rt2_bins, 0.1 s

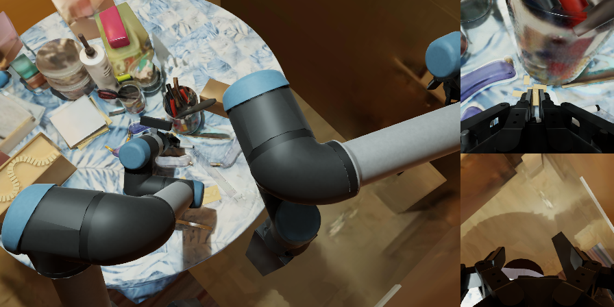R -15 -667 338, 0 0 -100, -79 61 0, 85. L 491 -136 35, 34 -46 -82, -81 -59 0, 8. Camera -21 18 1106, 29 -24 -93, -64 -77 0

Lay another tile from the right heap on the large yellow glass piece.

0 128 128 128 128 128 128 0 128 128 129 128 128 128 254
